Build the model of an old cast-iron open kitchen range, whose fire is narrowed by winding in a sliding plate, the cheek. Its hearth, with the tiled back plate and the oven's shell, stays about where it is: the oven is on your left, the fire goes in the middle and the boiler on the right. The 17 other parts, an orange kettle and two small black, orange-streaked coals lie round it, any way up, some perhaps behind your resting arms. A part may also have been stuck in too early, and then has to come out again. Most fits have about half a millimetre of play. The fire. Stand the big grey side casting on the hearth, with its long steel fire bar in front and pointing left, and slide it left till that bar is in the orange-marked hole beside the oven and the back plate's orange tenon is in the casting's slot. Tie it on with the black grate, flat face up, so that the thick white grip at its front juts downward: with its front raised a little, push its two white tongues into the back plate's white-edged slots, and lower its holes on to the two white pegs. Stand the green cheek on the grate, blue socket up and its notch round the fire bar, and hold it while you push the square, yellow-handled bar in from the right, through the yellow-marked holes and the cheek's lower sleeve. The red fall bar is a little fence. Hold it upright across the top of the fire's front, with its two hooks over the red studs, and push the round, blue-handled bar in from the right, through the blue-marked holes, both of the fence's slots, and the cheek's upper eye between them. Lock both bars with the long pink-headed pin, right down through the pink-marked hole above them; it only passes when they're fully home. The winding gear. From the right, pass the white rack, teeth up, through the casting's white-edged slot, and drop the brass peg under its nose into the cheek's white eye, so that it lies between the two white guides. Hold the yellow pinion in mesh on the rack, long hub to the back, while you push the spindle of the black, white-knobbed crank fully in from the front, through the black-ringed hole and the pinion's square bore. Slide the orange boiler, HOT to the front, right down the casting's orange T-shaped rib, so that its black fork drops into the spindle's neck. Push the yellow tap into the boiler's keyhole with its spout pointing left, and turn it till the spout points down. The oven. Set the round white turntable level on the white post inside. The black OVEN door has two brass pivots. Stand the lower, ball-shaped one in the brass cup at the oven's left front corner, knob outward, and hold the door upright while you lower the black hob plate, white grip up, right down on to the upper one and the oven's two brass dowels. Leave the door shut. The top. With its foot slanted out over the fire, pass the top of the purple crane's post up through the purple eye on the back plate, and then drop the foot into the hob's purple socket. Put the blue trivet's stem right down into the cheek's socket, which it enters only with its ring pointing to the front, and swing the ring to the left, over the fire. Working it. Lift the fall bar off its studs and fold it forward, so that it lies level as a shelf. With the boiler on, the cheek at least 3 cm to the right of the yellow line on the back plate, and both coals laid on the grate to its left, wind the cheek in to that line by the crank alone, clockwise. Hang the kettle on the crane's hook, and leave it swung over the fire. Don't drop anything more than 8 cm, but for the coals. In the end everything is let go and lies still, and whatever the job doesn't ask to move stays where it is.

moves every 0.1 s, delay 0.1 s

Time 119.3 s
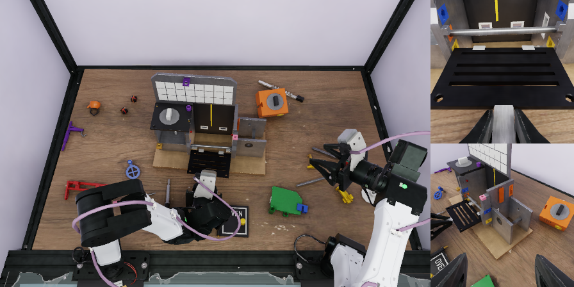C559 R565681348434537565570500571053 L496732355514534593599498486017

L498499510501495501490
L499498510501496500490
L500496510501497499490
L501494510502498498490
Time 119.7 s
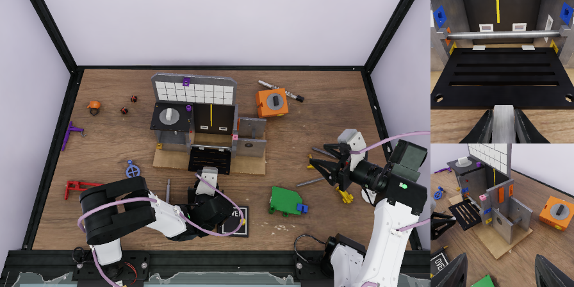C559 R565681348434537565570500571053 L496732357512534593599498488017

L502495509502498498490
L502496509
L503496510
L503495510
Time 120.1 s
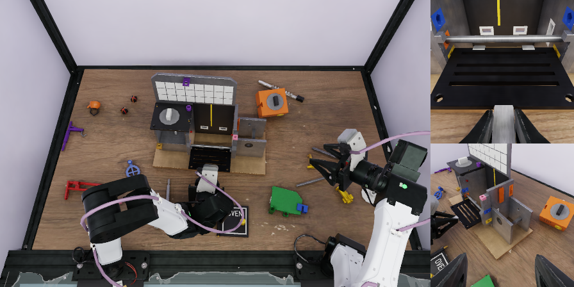C559 R565681348434537565570500571053 L497732359512534593599497489017

L503495511
L503495511
L503495510
L504495510
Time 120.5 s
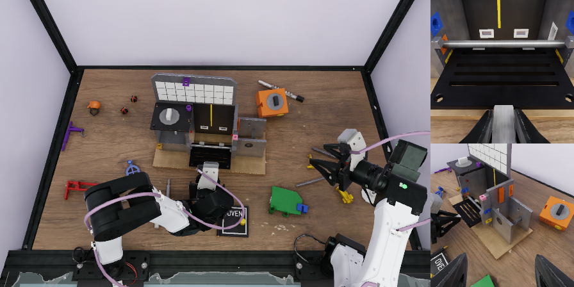C559 R565681348434537565570500571053 L497732361511534594599497490017

L505496510
L505496509
L505496510
L506495510
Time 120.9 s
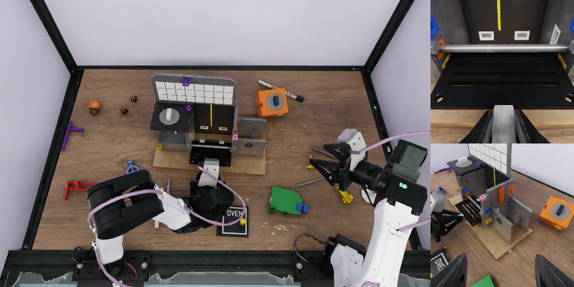C559 R565681348434537565570500571053 L497732363510534594599497490017

L506495510
L506494511
L507494511
L507494510501501497490
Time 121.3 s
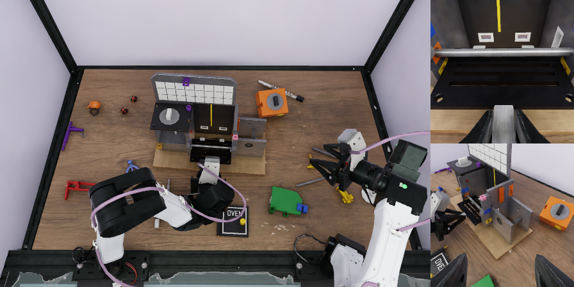C559 R565681348434537565570500571053 L498732366510534594600498491017

L504495508501501498490
L501497506
L499498506500501499490
L499499504
